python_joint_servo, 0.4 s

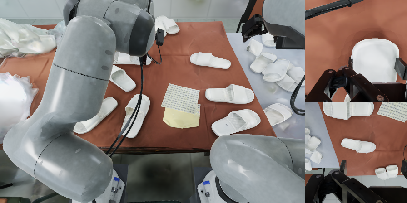R joints -5 -63 -6 -161 -1 127 -7, 352 -287 399, 49 1 -87, 0 100 1, 87. L joints -24 50 16 -85 -12 132 -93, 702 104 21, 0 6 -100, -100 3 0, 70. Camera -111 12 710, 58 4 -81, 4 -100 -2
right.servo_j([-0.083, -1.099, -0.112, -2.802, -0.025, 2.211, -0.127])
right.gripper.move(0.087)
left.servo_j([-0.422, 0.866, 0.278, -1.479, -0.209, 2.307, -1.615])
left.gripper.move(0.070)

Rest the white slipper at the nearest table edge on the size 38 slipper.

left.servo_j([-0.418, 0.873, 0.286, -1.478, -0.198, 2.309, -1.612])
left.gripper.move(0.031)
